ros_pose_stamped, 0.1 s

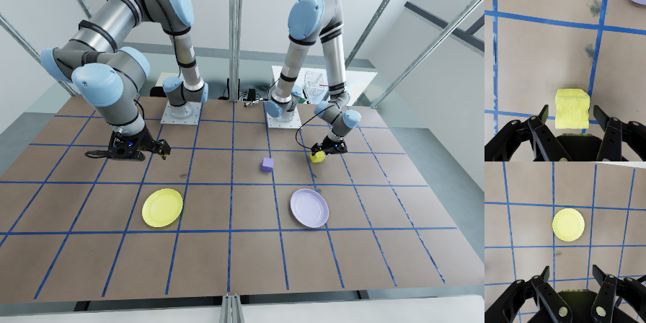R 570 -297 296, -5 -9 -99, 3 -100 9, 88. L 361 535 48, 0 0 -100, 10 -100 0, 88. Camera 876 1 793, -52 7 -85, 1 100 7
right_pose: {position: {x: 0.5697, y: -0.2969, z: 0.2956}, orientation: {x: 0.999, y: 0.016, z: -0.024, w: 0.046}}
right_gripper: {position: 0.0876}
left_pose: {position: {x: 0.3610, y: 0.5345, z: 0.0485}, orientation: {x: 0.999, y: 0.048, z: 0.001, w: 0.002}}
left_gripper: {position: 0.0876}

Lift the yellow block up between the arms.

left_pose: {position: {x: 0.3610, y: 0.5336, z: 0.0377}, orientation: {x: 0.999, y: 0.048, z: 0.001, w: 0.002}}
left_gripper: {position: 0.0836}
